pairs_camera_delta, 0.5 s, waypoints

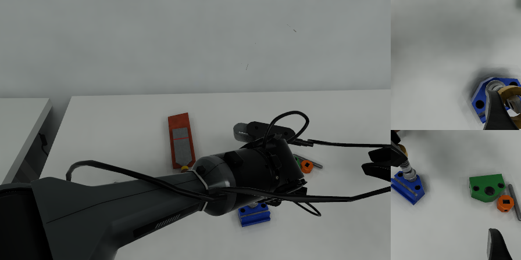R 301 55 497, -56 9 82, 63 -59 50, 27. L 112 106 543, 14 28 95, 96 20 -20, 29. Camera 580, -5 -67 -74

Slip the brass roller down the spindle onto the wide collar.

R: position x=+0 y=+0 z=+0 rotation rx=+0.1 ry=+0.0 rz=-0.1 grip=-1 | L: position x=-1 y=+4 z=+10 rotation rx=+0.5 ry=+0.3 rz=-0.3 grip=-29
